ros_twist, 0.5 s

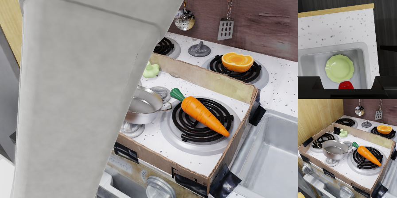R 252 -297 54, -3 -28 -96, -99 12 -1, 27. Camera -20 -160 340, 61 45 -65, 55 -83 -7

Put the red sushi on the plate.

twist: {linear: {x: 0.034, y: -0.022, z: -0.094}, angular: {x: 0.06, y: 0.05, z: -0.03}}
gripper: {position: 0.000}
